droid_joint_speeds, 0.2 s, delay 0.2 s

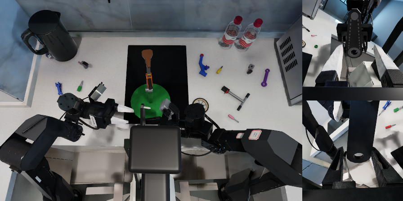R joints 50 86 -35 -38 26 13, 215 3 252, 15 96 -23, 79 -26 -56, 40. L joints -23 99 -31 -86 -78 -38, 248 60 280, -22 -97 11, -78 25 57, 47. Camera 74 -20 929, 32 0 -95, -4 -100 -1

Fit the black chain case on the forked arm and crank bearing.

[0.01, 0.00, -0.01, 0.02, -0.01, 0.00, 1.00, -0.08, -0.02, -0.07, 0.20, 0.07, 0.11, 0.53]
